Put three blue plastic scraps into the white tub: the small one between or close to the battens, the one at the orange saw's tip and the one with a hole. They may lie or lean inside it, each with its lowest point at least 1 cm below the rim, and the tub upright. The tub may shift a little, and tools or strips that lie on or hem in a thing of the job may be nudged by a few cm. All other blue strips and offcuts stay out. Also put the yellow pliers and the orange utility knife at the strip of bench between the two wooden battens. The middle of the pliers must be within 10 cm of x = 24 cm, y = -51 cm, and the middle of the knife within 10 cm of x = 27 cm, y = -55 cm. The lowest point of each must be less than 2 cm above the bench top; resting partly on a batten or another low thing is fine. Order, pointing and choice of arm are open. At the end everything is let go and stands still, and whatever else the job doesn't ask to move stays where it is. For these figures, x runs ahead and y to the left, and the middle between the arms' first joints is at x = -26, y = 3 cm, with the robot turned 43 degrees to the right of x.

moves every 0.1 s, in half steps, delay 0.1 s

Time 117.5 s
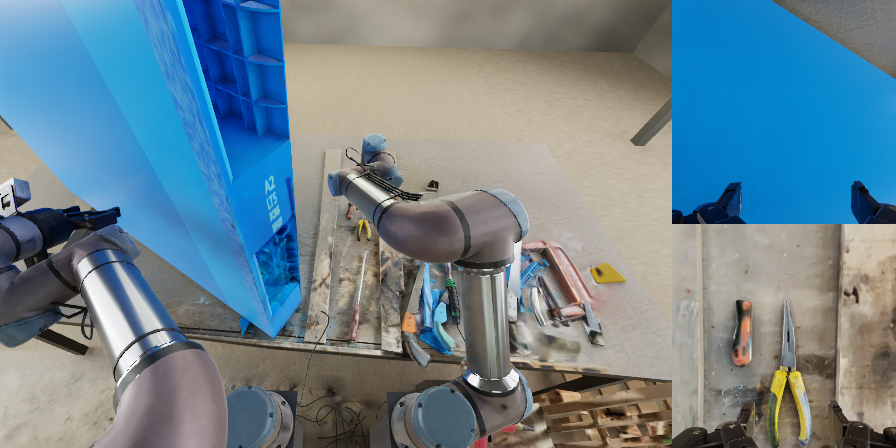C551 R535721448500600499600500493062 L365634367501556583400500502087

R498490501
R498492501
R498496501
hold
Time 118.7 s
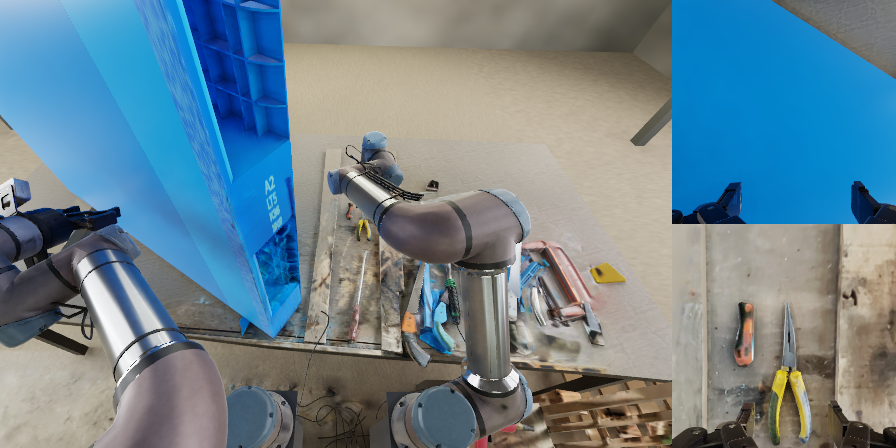C551 R535719448500600500600500493062 L365634367501556583400500502087

hold
hold
hold
hold
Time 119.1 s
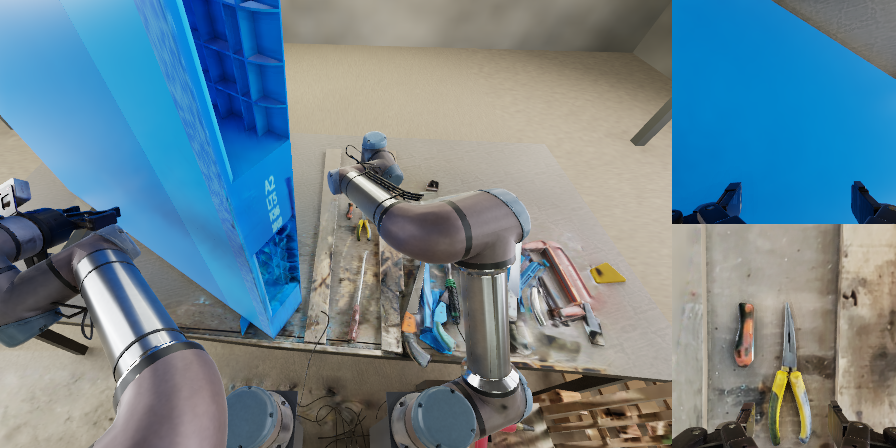C551 R535720448500600500600500493062 L365634367501556583400500502087

done
